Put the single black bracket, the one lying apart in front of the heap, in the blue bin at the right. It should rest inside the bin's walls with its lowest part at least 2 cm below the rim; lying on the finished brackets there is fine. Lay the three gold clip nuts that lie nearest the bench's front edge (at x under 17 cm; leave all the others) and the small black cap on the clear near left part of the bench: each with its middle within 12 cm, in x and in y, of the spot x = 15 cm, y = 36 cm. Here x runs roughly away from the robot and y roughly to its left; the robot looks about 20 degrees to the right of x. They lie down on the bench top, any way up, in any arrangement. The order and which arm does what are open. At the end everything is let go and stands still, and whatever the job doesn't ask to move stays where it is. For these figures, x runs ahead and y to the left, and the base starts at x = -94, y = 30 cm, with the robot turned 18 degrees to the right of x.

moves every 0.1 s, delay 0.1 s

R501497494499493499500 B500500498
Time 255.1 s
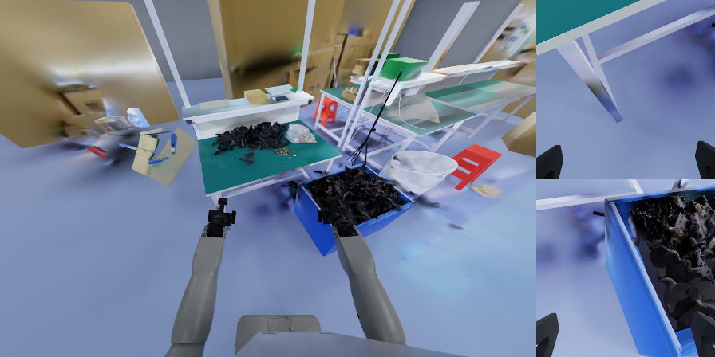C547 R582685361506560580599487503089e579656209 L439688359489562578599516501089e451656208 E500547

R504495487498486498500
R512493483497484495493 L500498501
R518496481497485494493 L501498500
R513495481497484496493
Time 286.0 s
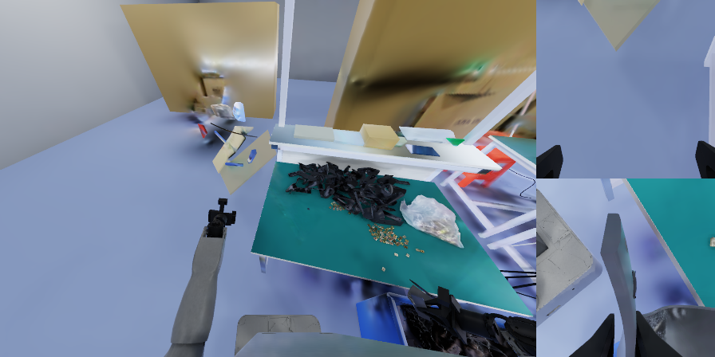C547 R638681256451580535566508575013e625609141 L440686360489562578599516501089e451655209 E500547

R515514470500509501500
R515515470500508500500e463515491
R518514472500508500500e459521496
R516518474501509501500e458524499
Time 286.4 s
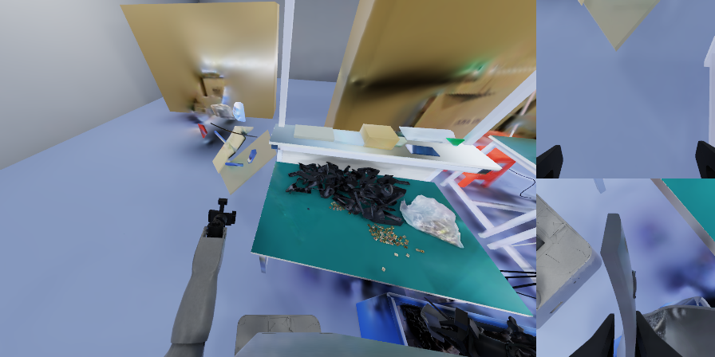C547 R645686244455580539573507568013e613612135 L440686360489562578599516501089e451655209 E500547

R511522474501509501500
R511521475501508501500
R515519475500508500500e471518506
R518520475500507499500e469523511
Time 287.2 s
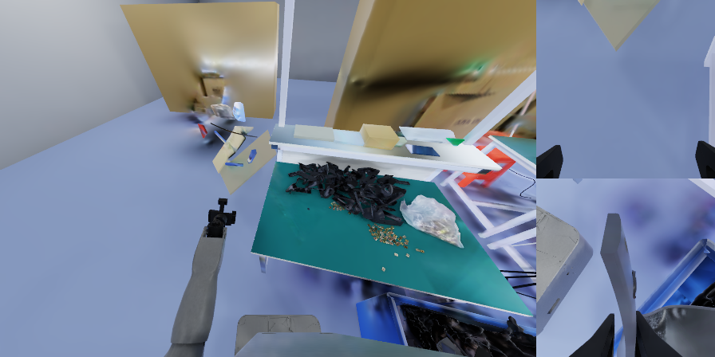C547 R656703223464580548585508551013e592625138 L440686360489562578599516501089e451655209 E500547

R514522482502509500500
R506526482501507501500
R513522478500507500500e491513514
R516521476500507500500e493514516
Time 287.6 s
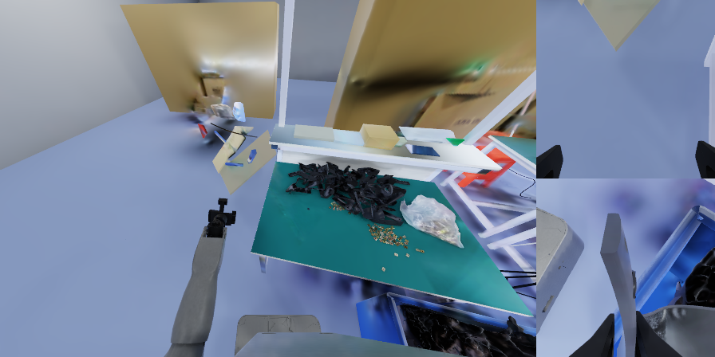C547 R662712213469580551590508542013e587630142 L440686360489562578599516501089e451655209 E500547

R515521480502508500500
R509524482502507501500
R513523478501507500500
R516521476500508500500
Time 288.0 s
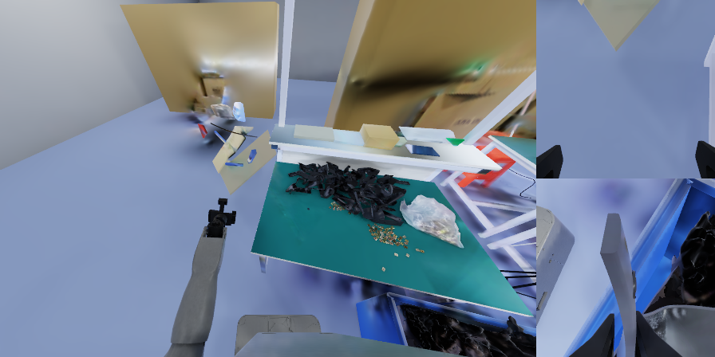C547 R667721203474580555594508533013e587634147 L440686360489562578599516501089e451655209 E500547

R516521477500508500500e506508513
R517521481501507499500e508509516
R515524485501507500500
R513527486501506500500
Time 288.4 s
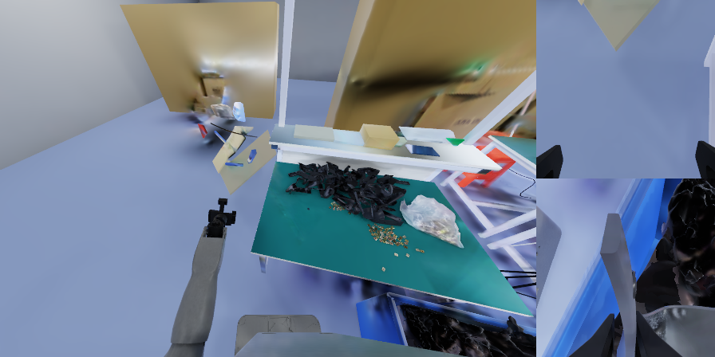C547 R673730192481580557597508522013e589636150 L440686360489562578599516501089e451655209 E500547

R514527485501505500500
R513525488
R512521492
R510517497
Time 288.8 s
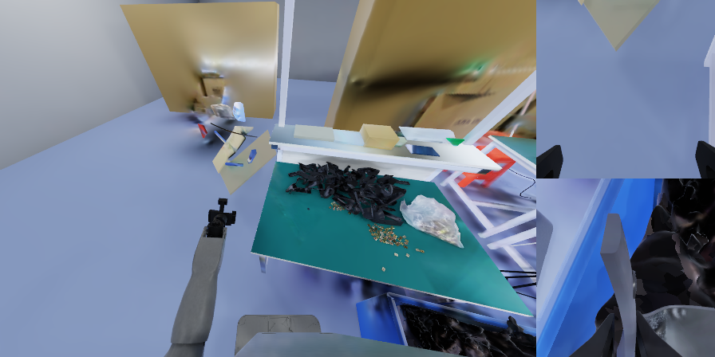C547 R676742185483579558598509516013e596637155 L440686360489562578599516501089e451655209 E500547

R508509501
R505508501
R504509500
R503510499
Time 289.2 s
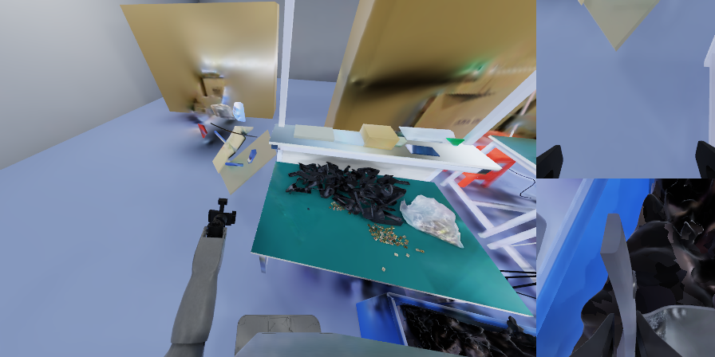C547 R679746184484579559598508516013e601638159 L440686360489562578599516501089e451655209 E500547

R504508501
R505507502
R505506502
R504506502
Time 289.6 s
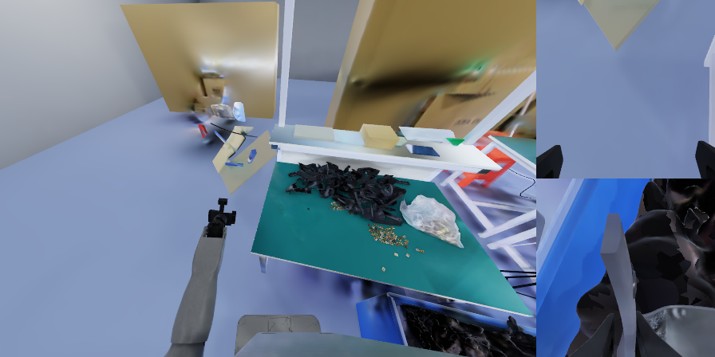C547 R679750182484579559598508516013e605638162 L440686360489562578599516501089e451655209 E500547

R504506502
R503503503
R503500504
R503499503
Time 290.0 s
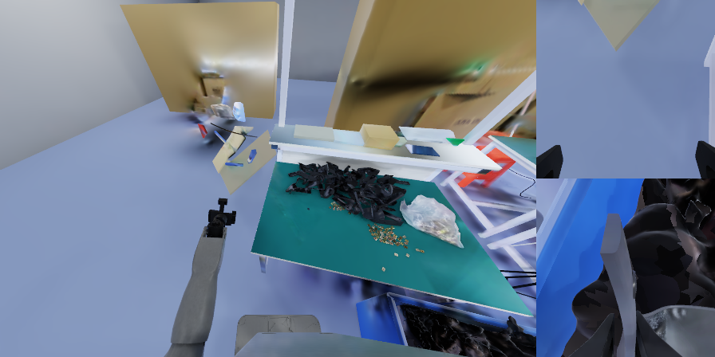C547 R679752182483579559598509516013e607638164 L440686360489562578599516501089e451655209 E500547

R503499503
R503499503
R502499502
hold
hold
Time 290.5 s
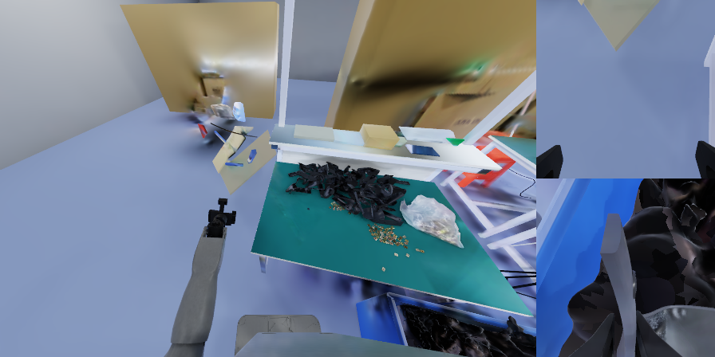C547 R680752183484579559598508516013e608638165 L440686360489562578599516501089e451655209 E500547

hold
R500503500
R500506500
R500507501
R501506502
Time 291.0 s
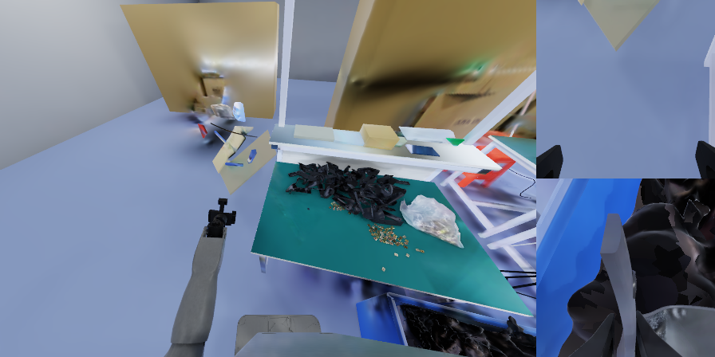C547 R680753182484579559598508516013e609638166 L440686360489562578599516501089e451655209 E500547

R501506501
R501506500
R501507500
R501507501
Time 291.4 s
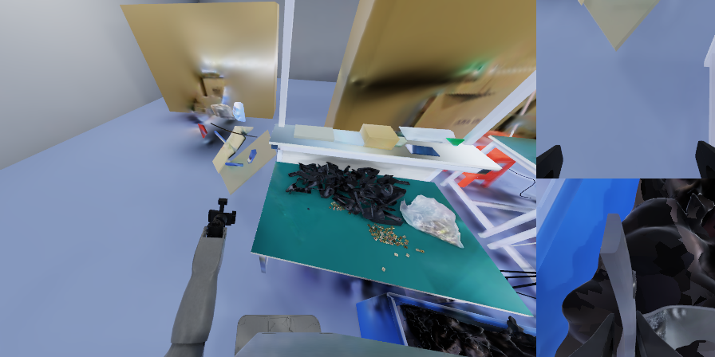C547 R680756182484579559598508516013e612638169 L440686360489562578599516501089e451655209 E500547

R501506502
R502506502
R502506501
R500500500500500500500
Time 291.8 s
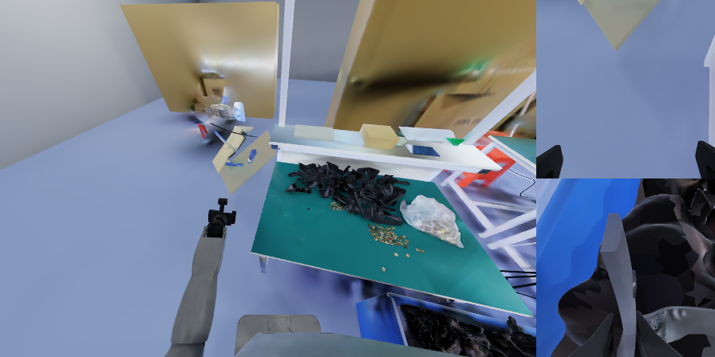C547 R680758182483578560598508518013e617638173 L440686360489562578599516501089e451655209 E500547

R500500500500500500500
R495500498
R494502493
R498500497
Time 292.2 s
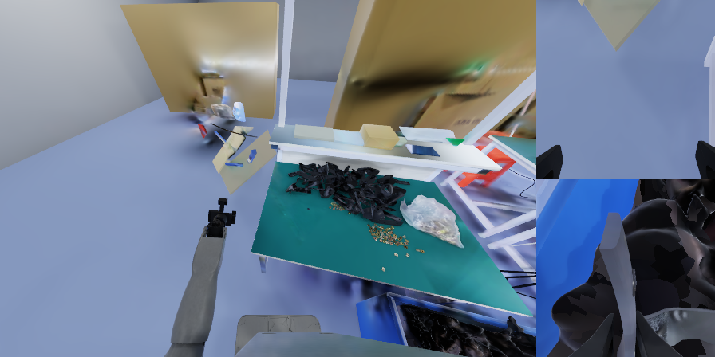C547 R680758184483578560598507519013e619637175 L440686360489562578599516501089e451655209 E500547

R498500498
R498500498499500501532
R499500498500500500532
R499500498500500500521
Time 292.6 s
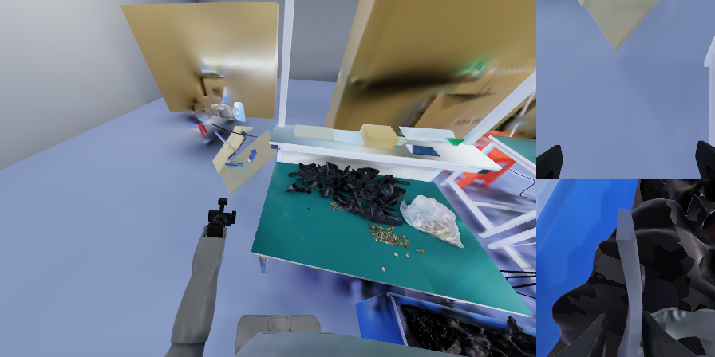C547 R681758184482578560598508519032e618637175 L440686360489562578599516501089e451655209 E500547

hold
R502489495
R503478491
R503464484
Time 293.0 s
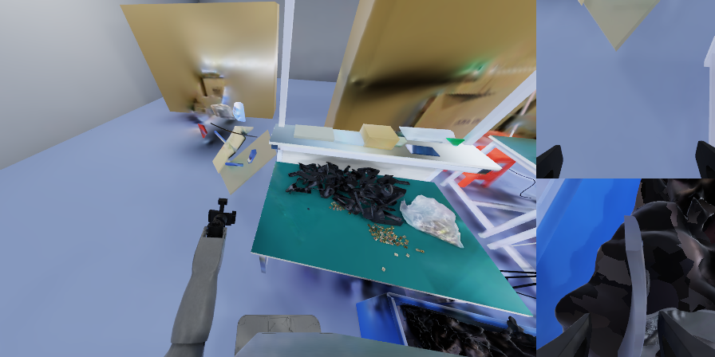C547 R681755184482578560598508519044e615637171 L440686360489562578599516501089e451655209 E500547

R499457479
R498457495496498498500
R497460512492496496500
R495467526491495496500e469493473
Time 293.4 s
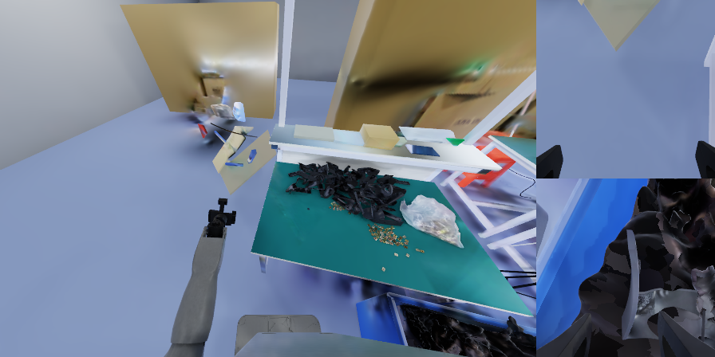C547 R682741179483580558598508519044e604635157 L440686360489562578599516501089e451655209 E500547

R494472533493495496500e476495482
R495476529494495495500
R496479526493496496500
R495478526493496497500
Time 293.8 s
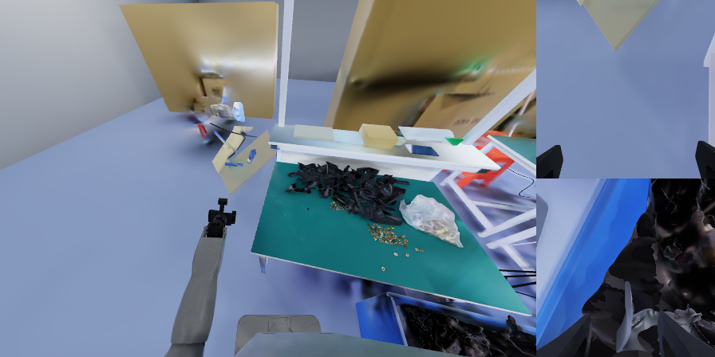C547 R681729192484587546597504525044e594634149 L440686360489562578599516501089e451655209 E500547

R496478527493496497500
R497478527493496496500e491504503
R497478528494496496500e492506506
R495479531495497497500
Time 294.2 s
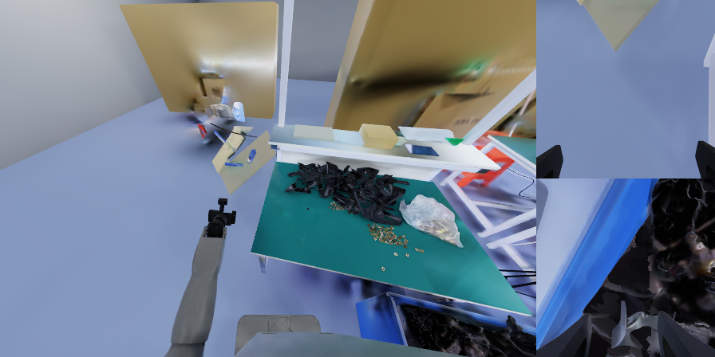C547 R680720201487593534595503530044e591633147 L440686360489562578599516501089e451655209 E500547

R495478532494497497500
R497477531494496497500
R498477530494496497500
R500476529493496496500e506504509
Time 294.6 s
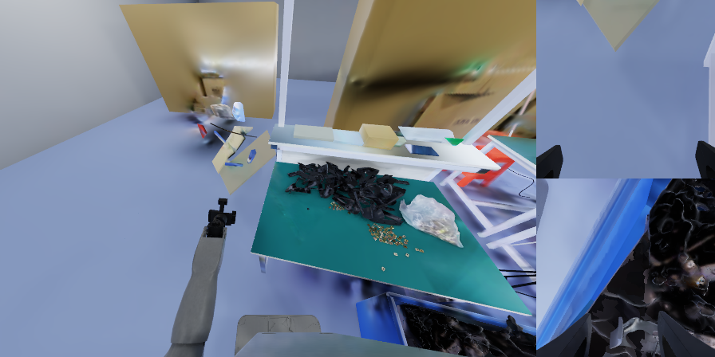C547 R677712212489596525594502533044e591634149 L440686360489562578599516501089e451655209 E500547

R500476530493495496500e507505510
R498478534495496496496
R498479535494496496500
R501479535493495496500
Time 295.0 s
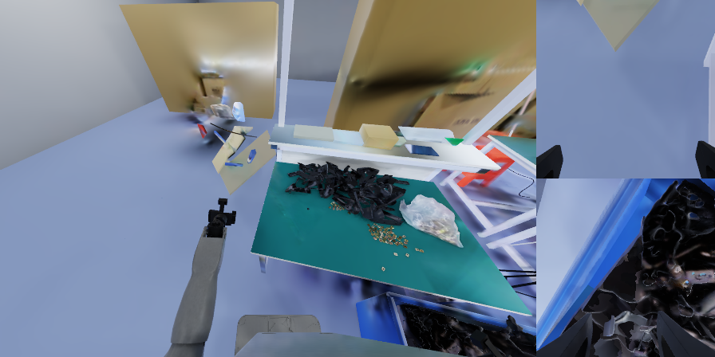C547 R676704222493599514593501538042e594635151 L440686360489562578599516501089e451655209 E500547

R502480535494495496500
R502482537494496496500
R501483536493496496500
R501485538496495497500e536491510
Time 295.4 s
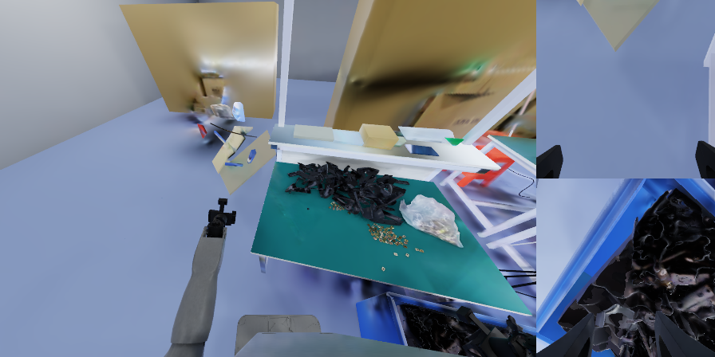C547 R676698235497600502591502542040e603634155 L440686360489562578599516501089e451655209 E500547

R503486539499494498500e537489510
R505488537499494498500
R505490536500494499500
R503493539501495499500
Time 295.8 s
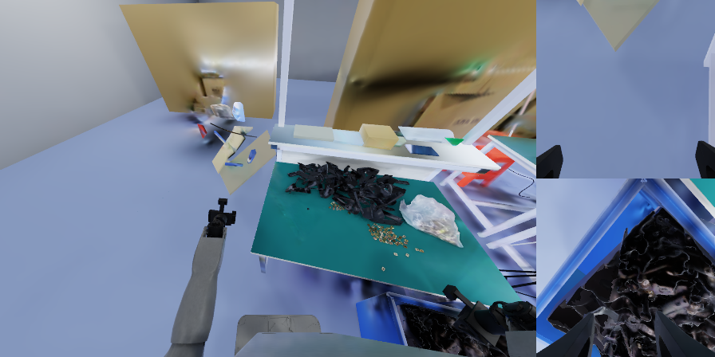C547 R676693247500600499587501549040e614632159 L440686360489562578599516501089e451655209 E500547

R501496540501495500500e532491519
R502497539500495500500e535488519
R507496538500494499500
R510496538501494498500
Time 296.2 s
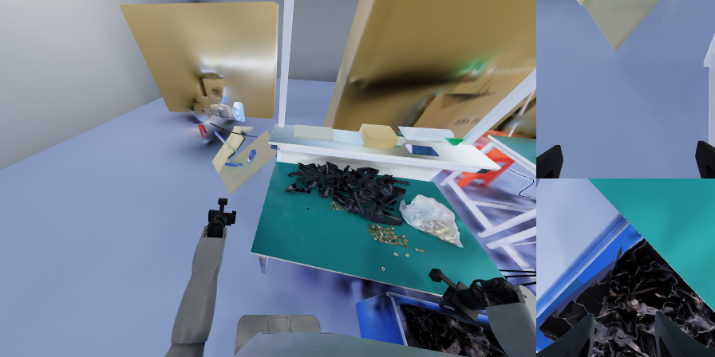C547 R674693263498600498583502555040e625630168 L440686360489562578599516501089e451655209 E500547

R505498542501495499500e525494529
R501501540500495500500e526492528
R505499538500495499500
R510496540502495498495
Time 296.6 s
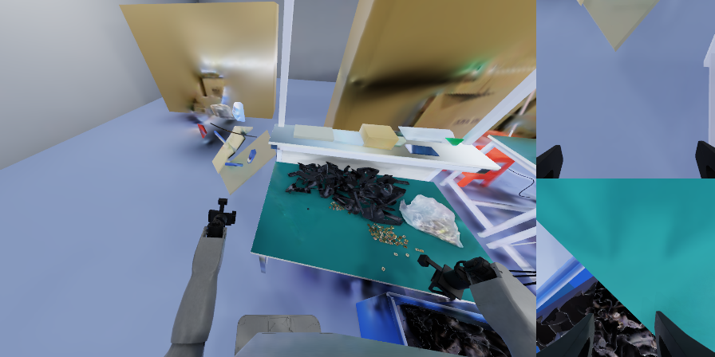C547 R674695276498600498579503561040e634629179 L440686360489562578599516501089e451655209 E500547

R506496542502495499495
R503499541501495500500e518493533
R504499540501495500500e519491533
R508496538501496499500
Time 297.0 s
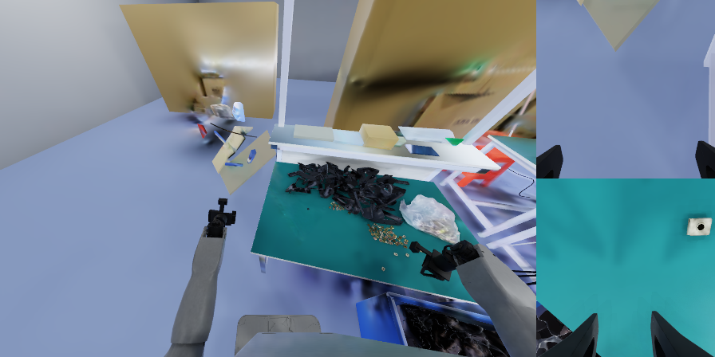C547 R675696291498600498574502567035e639628191 L440686360489562578599516501089e451655209 E500547

R508495536502497498500
R505497528502497499500
R502503520
R503507514500498500500e505496515
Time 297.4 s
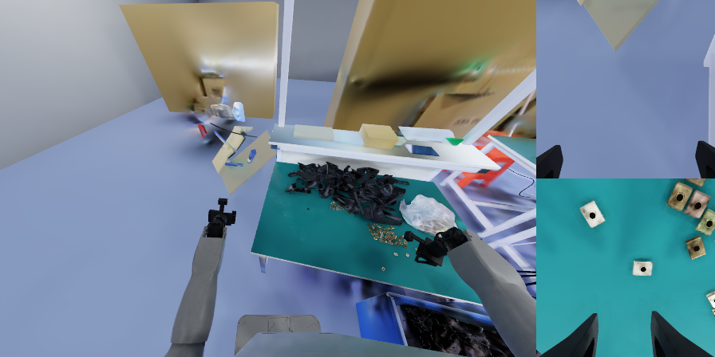C547 R677695303500600500571500570035e642627201 L440686360489562578599516501089e451655209 E500547

R501509511e505496513
R503504510
R505501511
R503501509501499499500
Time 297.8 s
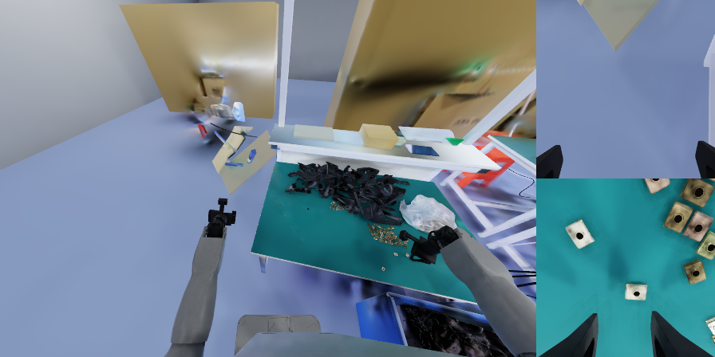C547 R676699306499600499570502571035e643627205 L440686360489562578599516501089e451655209 E500547

R501503505
R501506502
R502507502
R501504502
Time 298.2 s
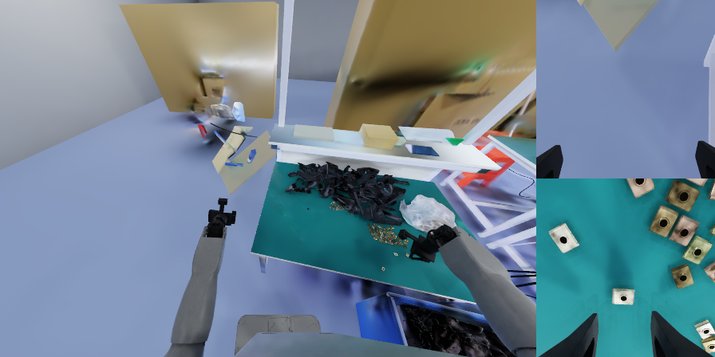C547 R678701307500600499570500572035e643627207 L440686360489562578599516501089e451655209 E500547

R500502502
R500500502
hold
hold
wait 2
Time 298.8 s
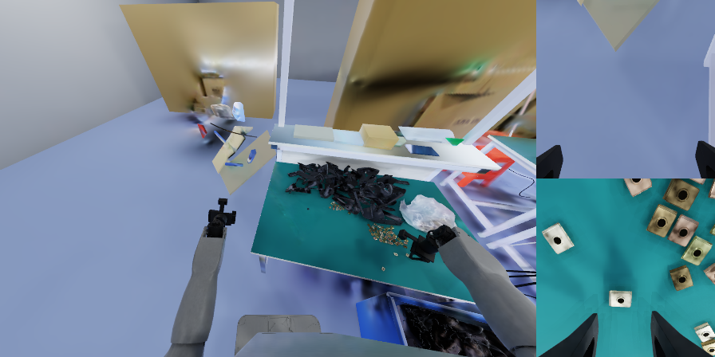C547 R678701307500600499570500572035e642627207 L440686360489562578599516501089e451655209 E500547

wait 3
R497502500
R494503500
R494503500
R496502500
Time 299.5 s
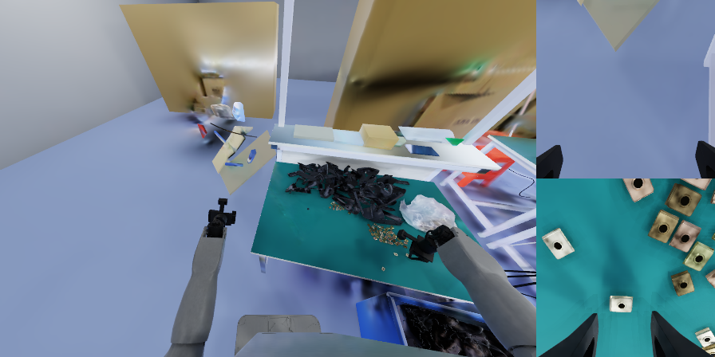C547 R677702308500600499569500572035e642628207 L440686360489562578599516501089e451655209 E500547

R498502500
R500502500
R499503500
R499503500
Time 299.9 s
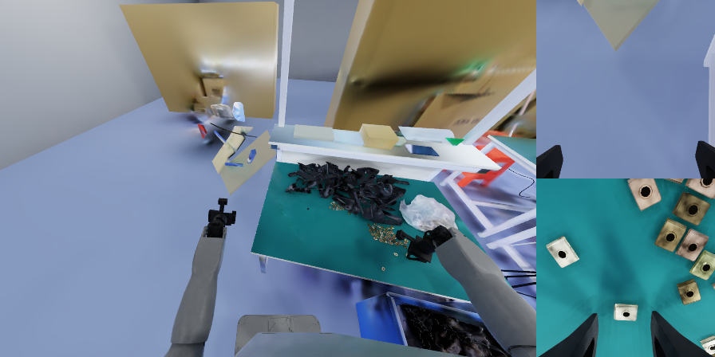C547 R676703308500600500569500572035e641628207 L440686360489562578599516501089e451655209 E500547

R500503500
R500504500
R500504500
R500503500
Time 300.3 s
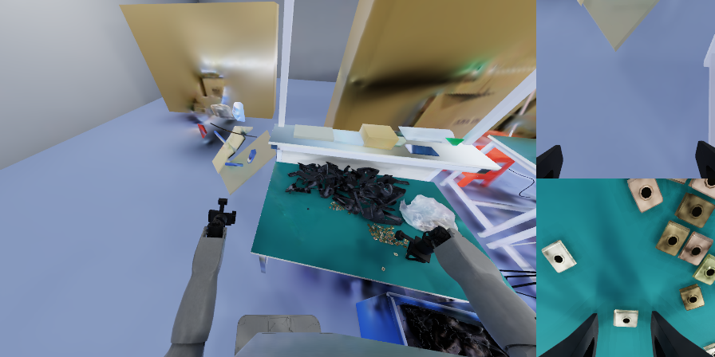C547 R676705308500600500570500572035e641629208 L440686360489562578599516501089e451655209 E500547

R500500500
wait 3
R500500500500500500495
R500500500500500500495
R500500500500500500495
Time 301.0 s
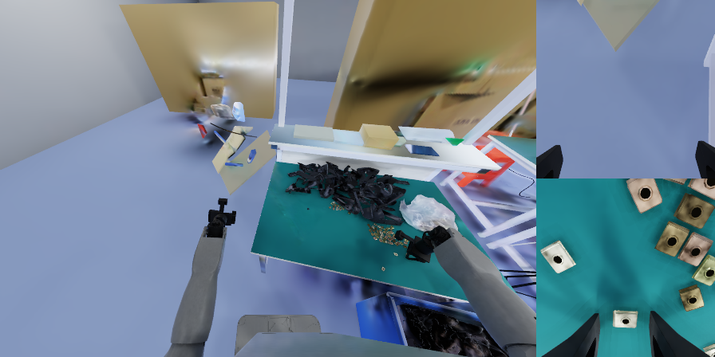C547 R676705308500600499570500572032e641629208 L440686360489562578599516501089e451655209 E500547

R500500500500500500495
R500500500500500500495
R501500500500500500495
R501500500500500500495
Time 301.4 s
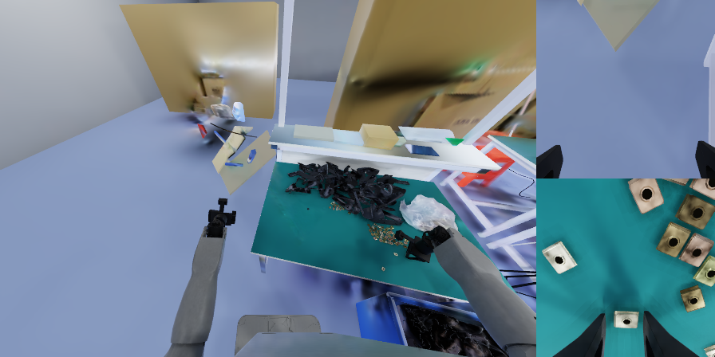C547 R676705308500600499570501572024e641629208 L440686360489562578599516501089e451655209 E500547

R501500500500500500495
R501500501500500500495
R501500501500500499495
R501500500500500499495
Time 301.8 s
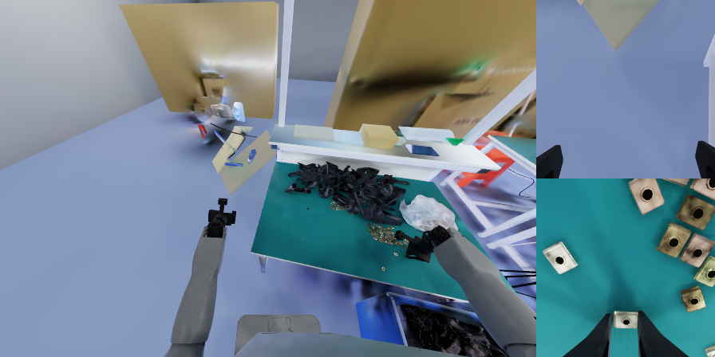C547 R676705308500600499570501572017e641629208 L440686360489562578599516501089e451655209 E500547

R501500499500500500495
R500500499500500500495
R500500500500500500495
R500500500500500500495
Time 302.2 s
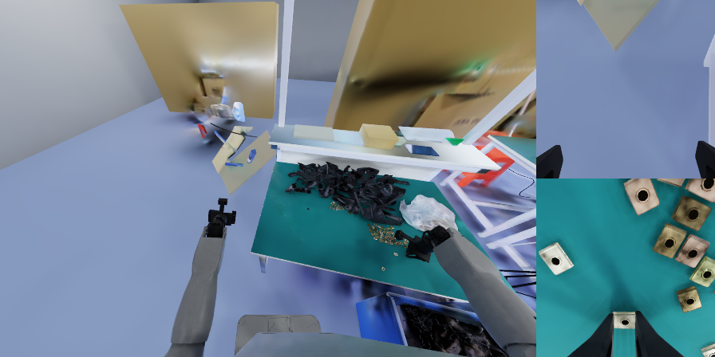C547 R676705308500600500570500572014e641629208 L440686360489562578599516501089e451655209 E500547

R500496499500500500507
R500493499
R499483499
R499476499
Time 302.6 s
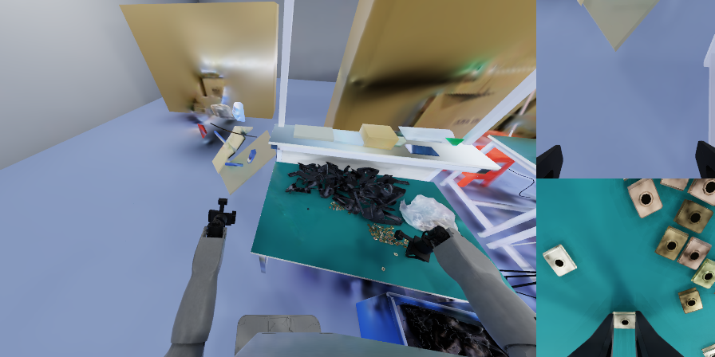C547 R675704308500600500569500572014e641628208 L440686360489562578599516501089e451655209 E500547

R502481500
R503491500
R500498499
R499499499
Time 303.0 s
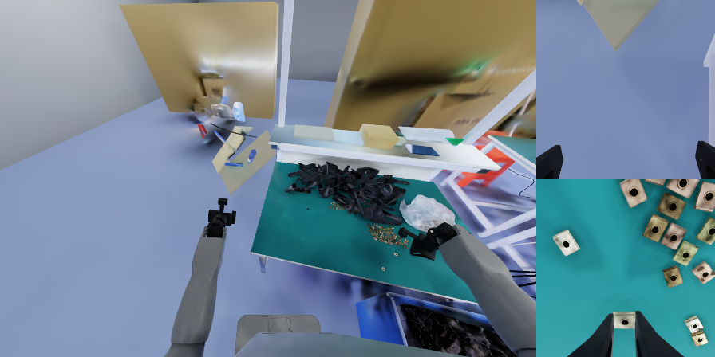C547 R677698309502600500569498572014e643626207 L440686360489562578599516501089e451655209 E500547

R498499499
R498499499
hold
hold
hold
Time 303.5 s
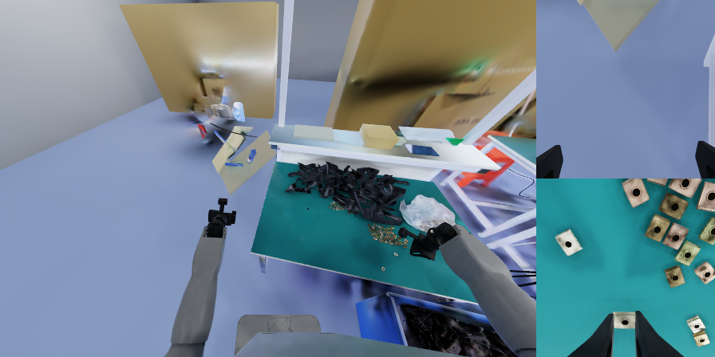C547 R676698308501600500569499572014e643626206 L440686360489562578599516501089e451655209 E500547

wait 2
R490496502500498500500
R481492504500496500500
R471493507500496500500
R468496508500497500500
R466498509500497500500
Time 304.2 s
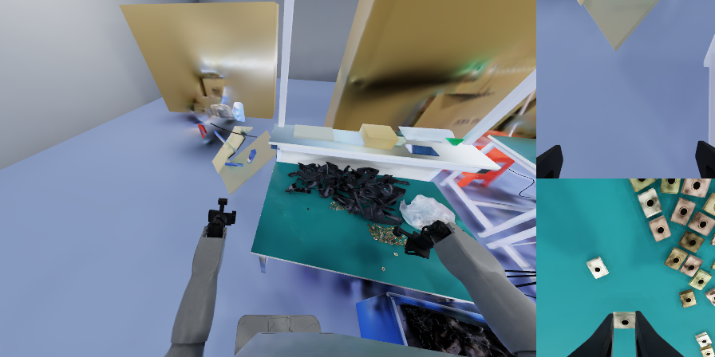C547 R668696310501600500567500575014e643627206 L440686360489562578599516501089e451655209 E500547

R465500509500496500500e500500502
R465499511501496500500e500499503
R467497511501496500500
R470494513502496499500
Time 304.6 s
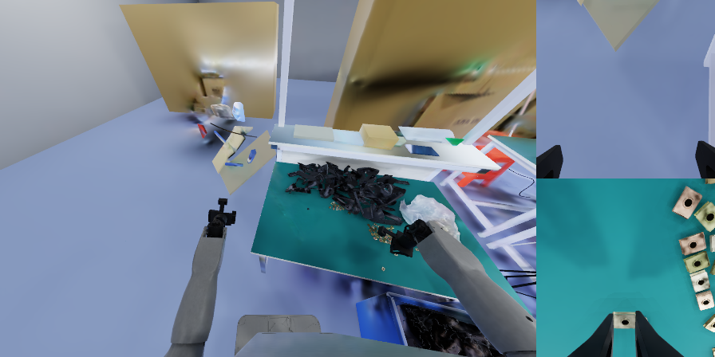C547 R652698311499600498563502578014e641628206 L440686360489562578599516501089e451655209 E500547

R469495513502496499500
R466497512501496500500
R464499510500496501500
R465498511501496500500
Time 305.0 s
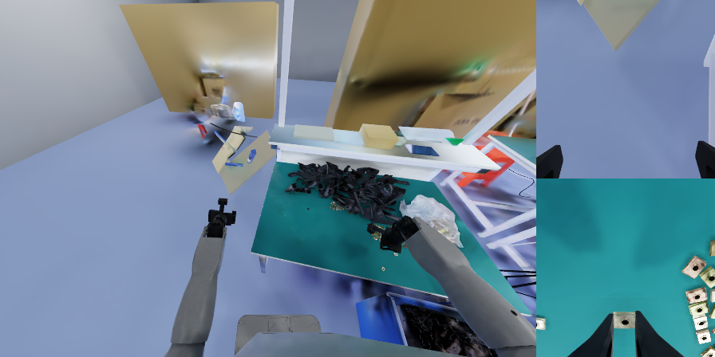C547 R640696315501600499559501581014e640629208 L440686360489562578599516501089e451655209 E500547

R466496513501497500500
R466496512501497500500
R465497512501496500500
R465496512501496500500
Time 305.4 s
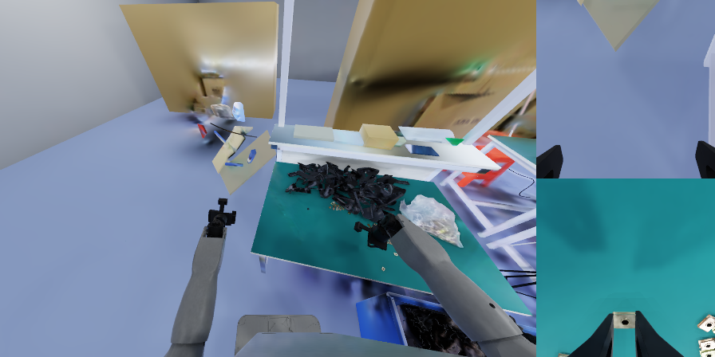C547 R627696318501600499555501584014e637632212 L440686360489562578599516501089e451655209 E500547

R466497512501496500500
R466496513502496500500
R466496513501497501500
R465496512501497501500
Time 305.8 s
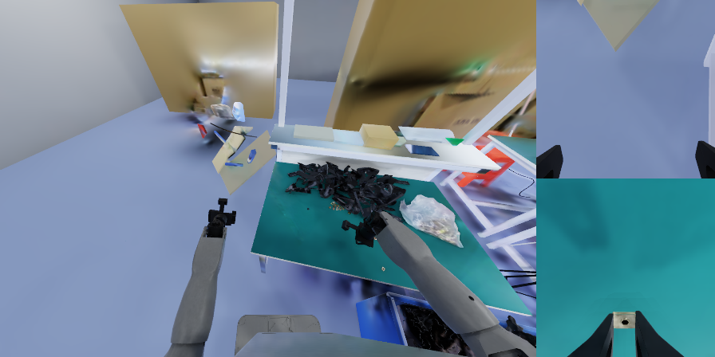C547 R613696321501600499550501587014e633634216 L440686360489562578599516501089e451655209 E500547

R465496513501496500500
R465496512501496500500
R465496513501497500500
R465496513502497500500
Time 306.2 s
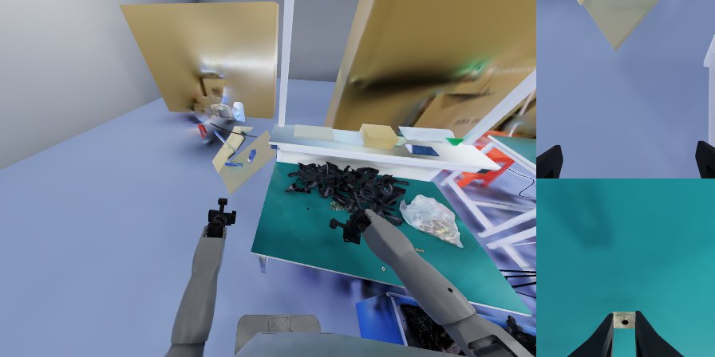C547 R599696325501600498546501589014e629637222 L440686360489562578599516501089e451655209 E500547

R465496513502496501500
R465497512501496501500
R465497512501496500500
R465496513501497500500
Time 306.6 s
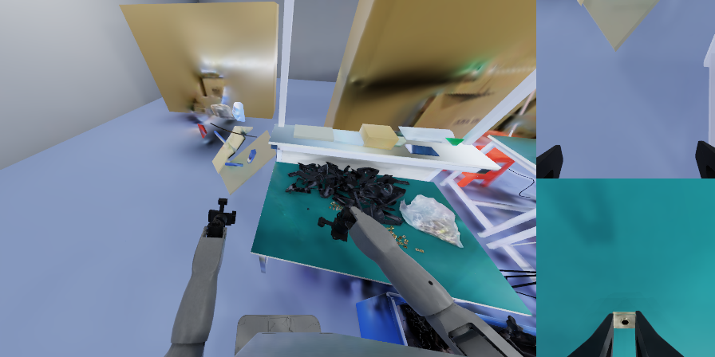C547 R585696328500600499541500591014e623639227 L440686360489562578599516501089e451655209 E500547

R465496513501497500500
R465497513501496500500e476508516
R465497513501496500500e474509515
R462498511501496501500
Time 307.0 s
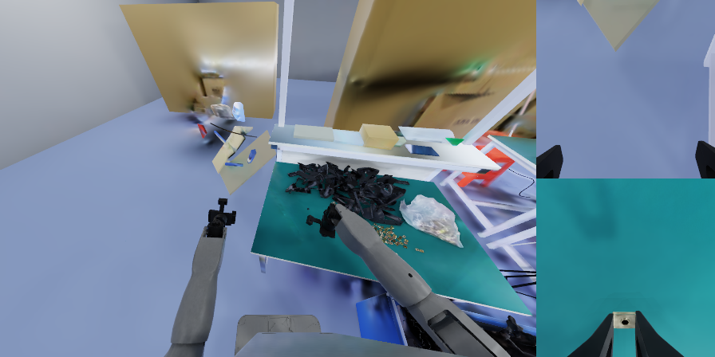C547 R572696332501600500537500593014e616642233 L440686360489562578599516501089e451655209 E500547

R462498511500496501500
R466499511500497500500
R471499512501497500500
R479499510
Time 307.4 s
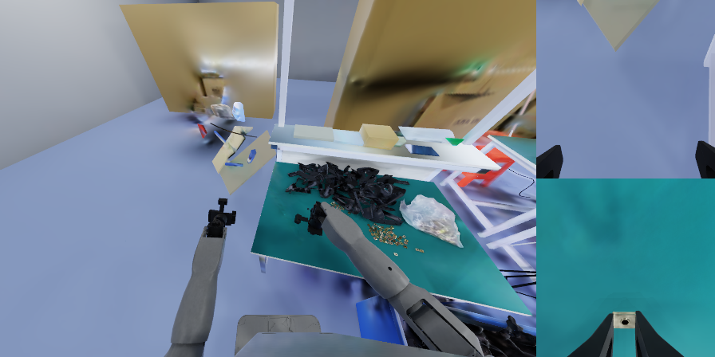C547 R558696334500600499532501595014e608644239 L440686360489562578599516501089e451655209 E500547

R485504507e479506503
R488508506501499500500e478507500
R486509503
R487509501500498500500
